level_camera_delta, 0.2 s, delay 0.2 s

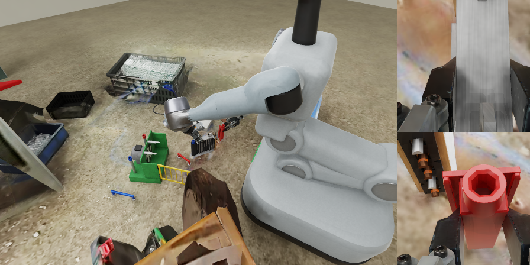R 157 985 1000, -70 68 -23, -32 0 95, 26. L 24 982 899, 53 82 21, 37 0 -93, 29. Camera 1090, 0 71 70, 100 0 0

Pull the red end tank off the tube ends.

R478497520500504503474 L500500500500500500471
